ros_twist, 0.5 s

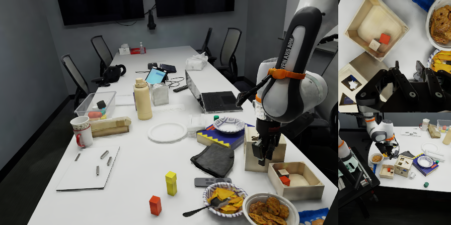R 345 -114 125, -2 0 -100, 10 100 0, 44. Camera 86 540 625, 68 -61 -42, -70 -71 -8

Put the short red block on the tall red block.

twist: {linear: {x: -0.066, y: -0.064, z: -0.038}, angular: {x: 0.00, y: 0.00, z: -0.05}}
gripper: {position: 0.044}
